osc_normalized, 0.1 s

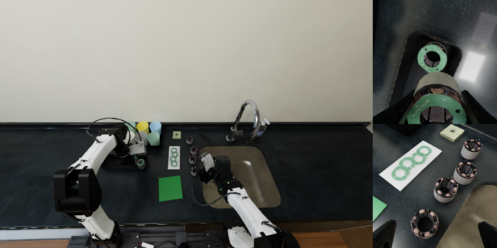R 304 -141 116, 64 47 -61, 62 -78 5, 79. L 347 225 115, 6 -17 -98, -98 -21 -3, 46. Camera -42 -38 849, 66 -3 -75, -2 -100 2

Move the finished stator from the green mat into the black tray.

[0.013, 0.020, -0.025, -0.021, 0.042, 0.026, -0.58, 0.029, 0.050, -0.004, 0.000, -0.005, -0.050, 0.47]
